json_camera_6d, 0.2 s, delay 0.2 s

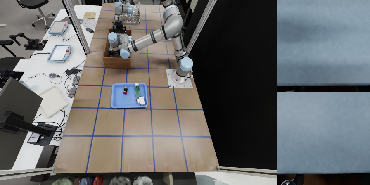R -225 -680 1423, -3 75 66, -100 -1 -3, 88. L -224 -385 1253, -4 20 98, 100 1 4, 88. Camera 999, 4 -50 -86
{"right": {"position": [-0.225, -0.680, 1.423], "rotation": [0.018, 0.658, -0.753, -0.999, -0.012, -0.035], "gripper": 0.088}, "left": {"position": [-0.224, -0.385, 1.253], "rotation": [0.005, -0.980, 0.198, 0.999, 0.013, 0.041], "gripper": 0.088}}

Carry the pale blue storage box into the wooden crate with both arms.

{"right": {"position": [-0.225, -0.674, 1.424], "rotation": [0.025, 0.652, -0.758, -0.999, -0.009, -0.040], "gripper": 0.088}, "left": {"position": [-0.223, -0.385, 1.259], "rotation": [0.003, -0.981, 0.193, 0.999, 0.011, 0.041], "gripper": 0.088}}
